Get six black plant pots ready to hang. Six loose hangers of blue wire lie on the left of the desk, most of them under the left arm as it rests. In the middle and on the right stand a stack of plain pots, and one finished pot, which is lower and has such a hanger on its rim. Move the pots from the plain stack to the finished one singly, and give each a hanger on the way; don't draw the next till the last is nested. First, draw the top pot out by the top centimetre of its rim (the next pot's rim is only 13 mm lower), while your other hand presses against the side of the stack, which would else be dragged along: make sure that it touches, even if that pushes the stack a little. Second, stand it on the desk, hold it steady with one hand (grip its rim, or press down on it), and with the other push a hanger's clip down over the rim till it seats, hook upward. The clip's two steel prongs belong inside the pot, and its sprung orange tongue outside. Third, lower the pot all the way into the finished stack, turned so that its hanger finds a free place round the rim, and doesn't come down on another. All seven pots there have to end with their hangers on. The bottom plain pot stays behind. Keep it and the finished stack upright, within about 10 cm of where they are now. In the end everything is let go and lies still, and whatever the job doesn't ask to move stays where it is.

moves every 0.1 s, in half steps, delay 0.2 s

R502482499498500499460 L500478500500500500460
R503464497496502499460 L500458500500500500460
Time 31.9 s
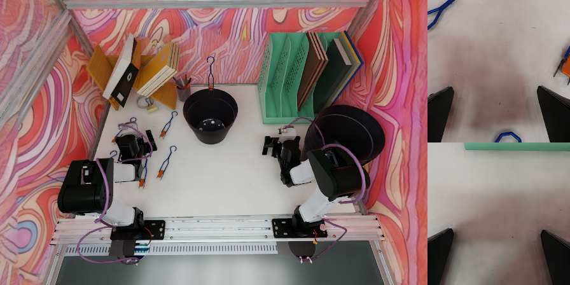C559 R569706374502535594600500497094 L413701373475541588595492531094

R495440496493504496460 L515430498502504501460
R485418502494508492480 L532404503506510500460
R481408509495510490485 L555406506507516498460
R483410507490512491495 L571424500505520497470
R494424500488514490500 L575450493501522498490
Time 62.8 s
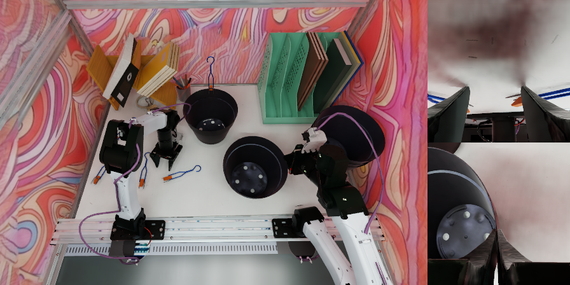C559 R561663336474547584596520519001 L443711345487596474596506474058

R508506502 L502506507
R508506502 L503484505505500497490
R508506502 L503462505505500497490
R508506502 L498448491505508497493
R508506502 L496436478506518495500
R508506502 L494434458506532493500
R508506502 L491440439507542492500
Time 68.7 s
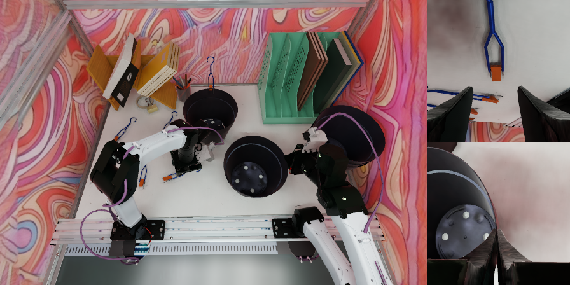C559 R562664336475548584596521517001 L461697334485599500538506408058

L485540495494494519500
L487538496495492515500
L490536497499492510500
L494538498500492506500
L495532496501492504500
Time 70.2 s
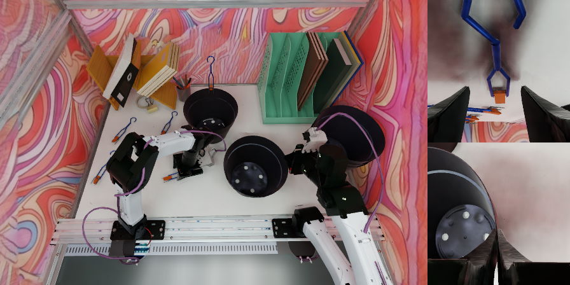C559 R562664336475548584596521517001 L460709335475597496538506408058

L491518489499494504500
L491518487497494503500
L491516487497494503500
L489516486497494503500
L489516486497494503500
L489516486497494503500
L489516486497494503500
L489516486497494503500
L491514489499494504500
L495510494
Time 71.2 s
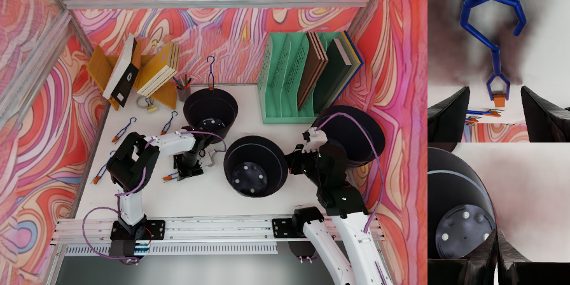C559 R562664336475548584596521517001 L459710334475597495538505408058

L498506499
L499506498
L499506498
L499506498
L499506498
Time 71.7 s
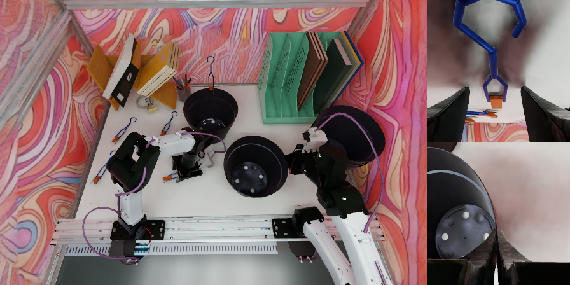C559 R562664336475548584596521517001 L459711334474597495540506408058

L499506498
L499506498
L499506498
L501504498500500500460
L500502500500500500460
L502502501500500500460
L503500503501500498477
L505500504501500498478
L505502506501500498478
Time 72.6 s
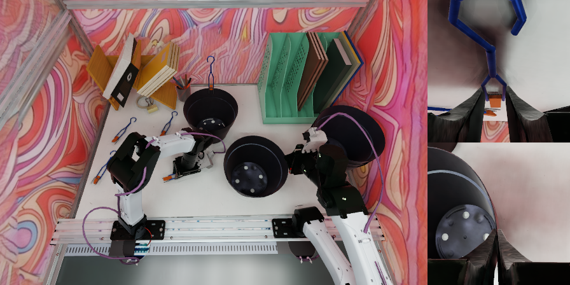C559 R562664336475548584596521517001 L458711333473596495540506409023

L505502506
L505502506
L505502506
L505502506
L505502506
L505502506
L505500506
L502478501
L499454498499500502490
L506428493504496493490
L514400489508490486490
L528388490519486472490
L541382487528484462490
L551390484532484457490
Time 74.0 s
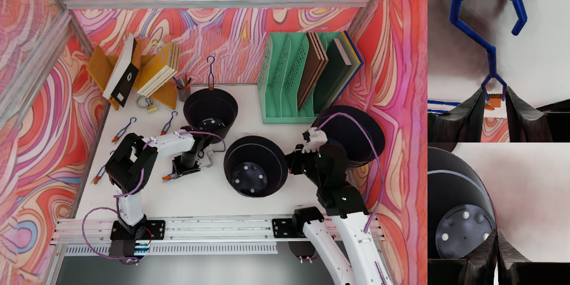C559 R562664336475548584596521517001 L459704333476597496543507410023

L554402479532484455490
L556414475533484453490
L554422474533482453490
L556428475533482451490
L561428478534482450490
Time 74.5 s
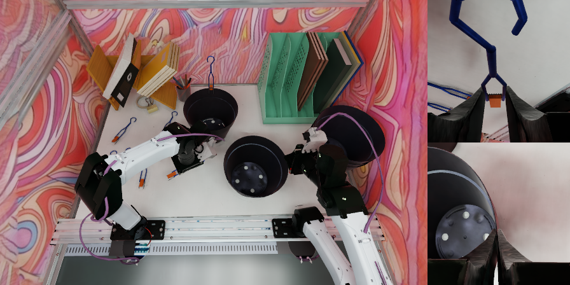C559 R562664336475548584596521516001 L467688330499599516552514416023

L563428479534484448490
L564426482535484446490
L563424485536484444490
L564422490536482444490
L563420492538482442490
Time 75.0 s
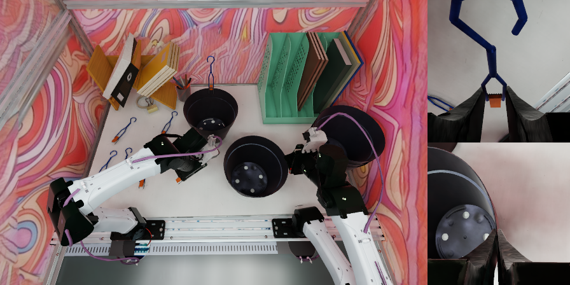C559 R562664336475548584596521516001 L477677323524591533561513422023

L562418494538480442490
L560414495537480440490
L559408499537480438490
L558404501536480436490
L556402500536480434490
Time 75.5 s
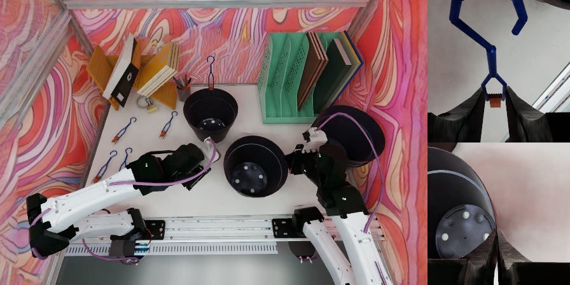C559 R562664336475548584596521516001 L486667318544575550568508427023

L554400500535480431490
L552396499535480431490
L551390498534478429490
L551386498534478429490
L547384497532478426490
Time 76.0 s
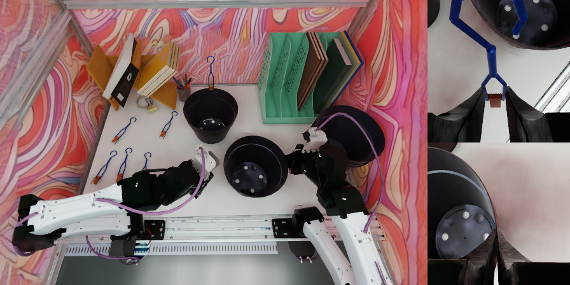C559 R562664336475548584596521516001 L495658313560549563572500431023

L541382496531478426490
L536384492528476427490
L530382490526478428490
L526392489524478434490
L524406490522478442490
